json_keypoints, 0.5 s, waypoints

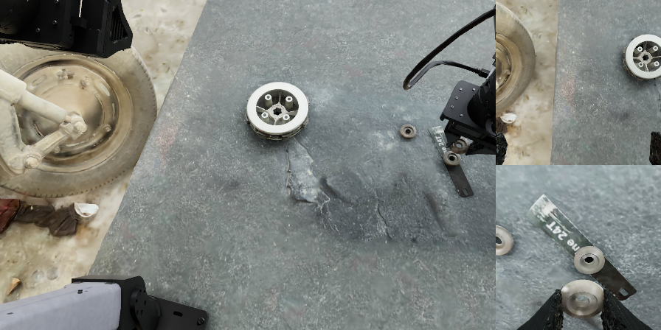R 356 -203 61, -1 0 -100, -32 -95 0, 27. L 273 263 311, 46 0 -89, 1 -100 0, 94. Camera 53 0 568, 37 20 -91, 24 -96 -11
{"right": {"points": [357.3, -202.9, 180.5, 363.5, -180.5, 60.4, 348.2, -225.3, 60.6]}, "left": {"points": [217.5, 262.6, 417.0, 273.6, 206.2, 310.6, 272.8, 320.2, 310.8]}}

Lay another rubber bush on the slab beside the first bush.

{"right": {"points": [332.4, -150.6, 159.7, 337.2, -130.0, 39.6, 323.8, -171.2, 39.8]}, "left": {"points": [217.4, 262.6, 417.1, 273.5, 206.2, 310.7, 272.8, 320.2, 310.9]}}
